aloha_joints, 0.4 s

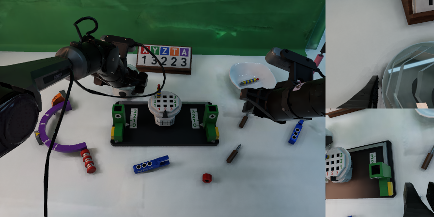R joints 14 93 -56 25 20 2, 397 -166 120, 55 28 -79, -3 -94 -35, 20. L joints -19 136 -106 4 31 -8, 561 122 25, 53 -13 -84, -24 -97 0, 80. Camera 17 30 537, 67 -1 -75, 1 -100 3
[-0.331, 2.367, -1.843, 0.073, 0.544, -0.135, 0.80, 0.249, 1.618, -0.969, 0.438, 0.345, 0.027, 0.20]

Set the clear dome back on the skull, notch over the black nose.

[-0.332, 2.347, -1.868, 0.073, 0.558, -0.134, 0.68, 0.249, 1.618, -0.969, 0.438, 0.345, 0.027, 0.21]
